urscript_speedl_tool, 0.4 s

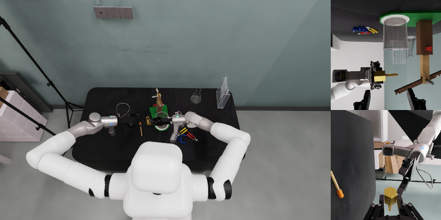R -72 1059 554, -98 17 1, -17 -98 1, 24. L -151 1038 556, 89 37 25, -28 3 96, 68. Camera 1243, 1 85 52, 100 -2 0

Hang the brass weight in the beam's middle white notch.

speedl(in_tool([0.000, 0.000, 0.000, 0.00, 0.00, 0.00]), a=5) # right
rq_move(255) # right
speedl(in_tool([0.000, -0.005, 0.025, 0.06, -0.04, 0.00]), a=5) # left
rq_move(5) # left
